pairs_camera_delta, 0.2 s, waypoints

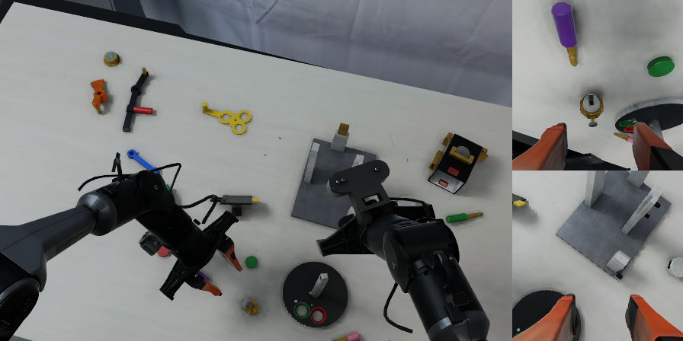R 158 77 743, -8 -3 100, 95 -31 7, 37. L -55 178 827, 51 64 58, 63 -74 26, 46. Camera 895, 0 -42 -91

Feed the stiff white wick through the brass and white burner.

R: position x=+0 y=+0 z=+0 rotation rx=+0.1 ry=+0.0 rz=-0.1 grip=+1 | L: position x=+8 y=+15 z=+2 rotation rx=-3.2 ry=-0.7 rz=-0.7 grip=-1
